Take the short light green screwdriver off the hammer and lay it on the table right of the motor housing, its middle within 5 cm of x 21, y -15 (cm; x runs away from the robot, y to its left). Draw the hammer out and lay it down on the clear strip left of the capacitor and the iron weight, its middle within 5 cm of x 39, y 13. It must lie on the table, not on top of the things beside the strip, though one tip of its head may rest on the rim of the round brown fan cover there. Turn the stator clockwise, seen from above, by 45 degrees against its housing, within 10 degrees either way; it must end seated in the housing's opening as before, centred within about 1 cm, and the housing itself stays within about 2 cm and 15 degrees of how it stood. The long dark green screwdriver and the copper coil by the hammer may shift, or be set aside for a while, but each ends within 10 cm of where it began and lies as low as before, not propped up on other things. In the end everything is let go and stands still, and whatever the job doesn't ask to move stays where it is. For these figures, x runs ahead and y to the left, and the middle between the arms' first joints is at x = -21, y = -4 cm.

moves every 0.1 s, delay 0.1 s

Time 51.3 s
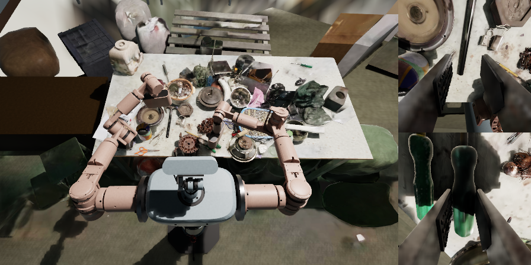C562 R530819397505600498546500589022e592726378 L448777434510599507599489509030e398722379

R500500500500500500480
R500491500500501501490
R500483500501502502490
R502472501502505503490
R502463502503508503490
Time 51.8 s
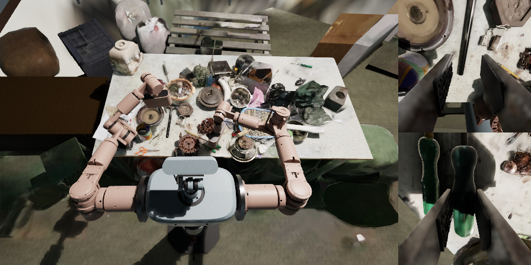C562 R530816396503600498548500588022e594725378 L448777434510599507599489509030e398722379

R504469503504512502490
R506477503504515501490
R506483502503514500490
R505485502503513499490
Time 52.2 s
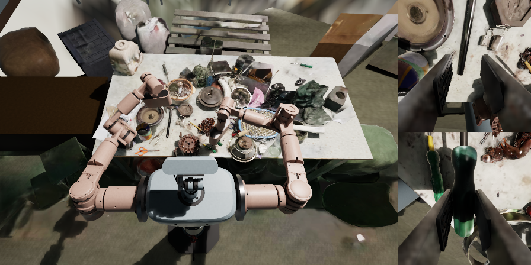C562 R531805397500600503564498577022e599719379 L448777434510599507599489509030e398722379

R503489502503510499490
R502492501502506500490
R501496501
hold
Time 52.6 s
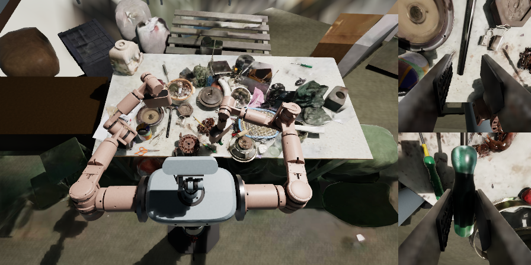C562 R533801397501600505573495568022e600716379 L448777434510599507599489509030e398722379

hold
hold
R501500500500503499490
R503500501500507499490
R504501502501511498490
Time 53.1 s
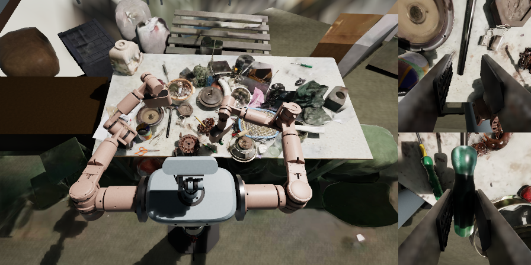C562 R533801397502600505576495565022e600716379 L448777434510599507599489509030e398722379

R505501502502514497490
R506501501502516496490
R507501502501517496490
R506501502501517496490
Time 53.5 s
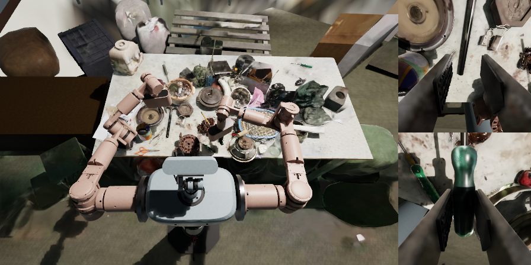C562 R535801398507600506588490546022e597716379 L448777434510599507599489509030e398722379

R506501502502517496490
R506501502502516497490
R507501502501517497490
R505507501500512497490
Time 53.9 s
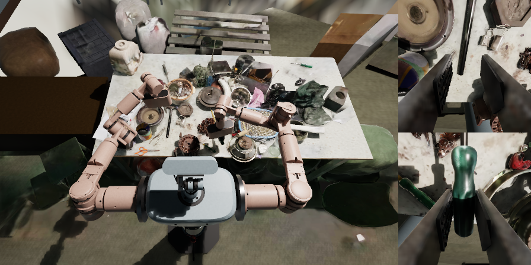C562 R538801399514599506596485522022e594716379 L448777434510599507599489509030e398722379

R502512500499506498490
R501514500498505499490
R502515500498505499490
R502515500499505499490
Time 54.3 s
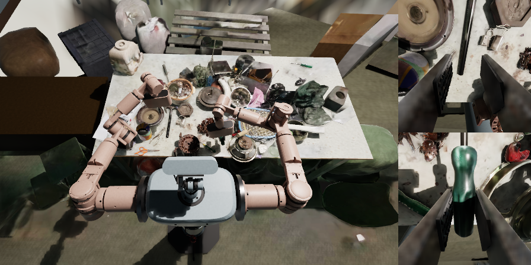C562 R540805400518598503598482511022e592718379 L448777434510599507599489509030e398722379

R502513500499504499490
R501513499
R501514499498501500490
R501515499
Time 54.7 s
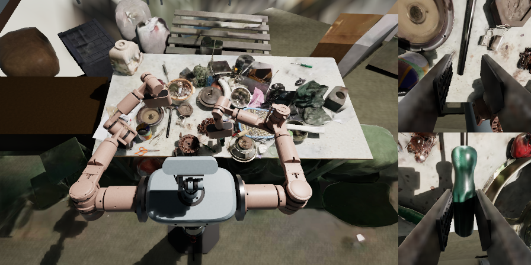C562 R541809400519598501598481507022e591721379 L448777434510599507599489509030e398722379

R501515500498502500490
R500515499
R500514499
R500513499
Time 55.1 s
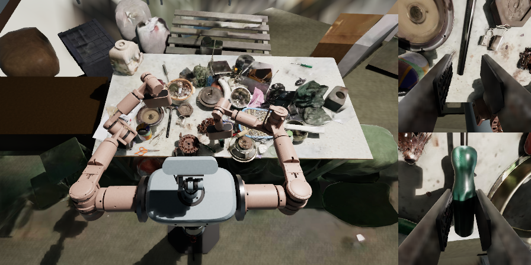C562 R541815400519598498598481505022e590725378 L448777434510599507599489509030e398722379

R500508500499500500514
R500503500499500500511
R500500500500500500508
hold
